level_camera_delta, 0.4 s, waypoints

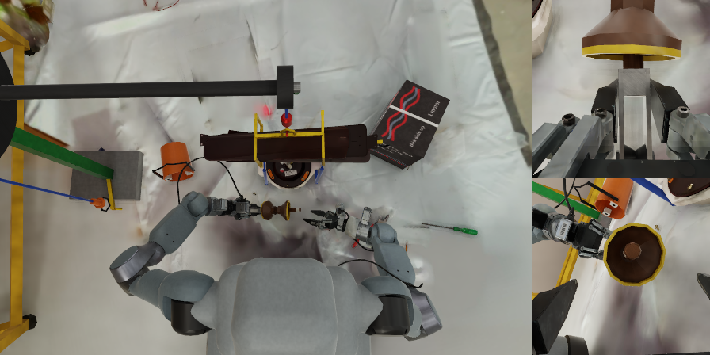R 71 1468 128, -93 24 28, 34 85 40, 98. L -127 1525 152, 76 65 -1, -2 0 -100, 23. Camera 1591, -6 98 19, 100 6 0

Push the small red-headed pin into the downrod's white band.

R518504500518475488493 L500500500500500500477
